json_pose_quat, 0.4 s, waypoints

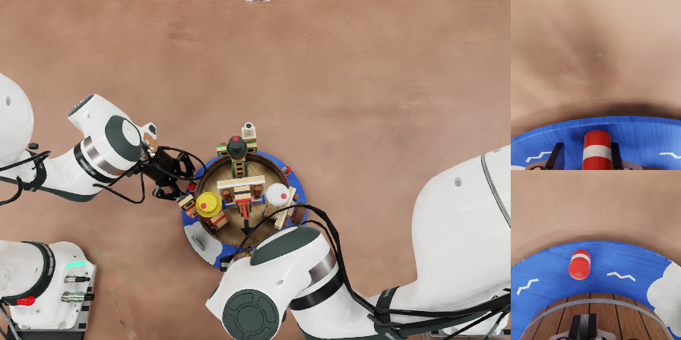R 38 16 113, 26 3 -97, -9 100 0, 9. L 216 189 37, -27 -48 -83, 88 -48 0, 40. Camera 0 1 849, 32 1 -95, 1 -100 0
{"right": {"position": [0.038, 0.016, 0.113], "rotation": [0.129, -0.045, 0.991, 0.008], "gripper": 0.009}, "left": {"position": [0.216, 0.189, 0.037], "rotation": [0.145, 0.824, 0.488, -0.249], "gripper": 0.040}}

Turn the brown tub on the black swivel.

{"right": {"position": [0.036, 0.031, 0.112], "rotation": [0.124, -0.024, 0.992, 0.002], "gripper": 0.000}, "left": {"position": [0.185, 0.190, 0.044], "rotation": [0.164, 0.791, 0.537, -0.243]}}
